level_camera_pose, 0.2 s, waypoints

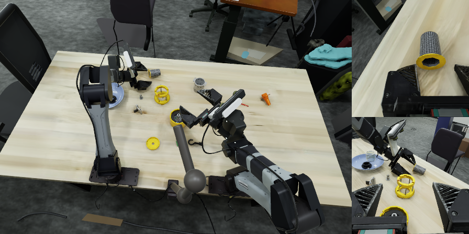R 75 629 444, -67 3 74, 73 -13 67, 92. L -138 819 739, 77 45 46, 35 31 -88, 70. Camera 846, 2 87 50, 100 -2 0
R519657361433503574573487567092 L465705435577545546535531412070

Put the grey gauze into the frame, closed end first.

R519657361433503574573487567093 L465704436577544547535533412069
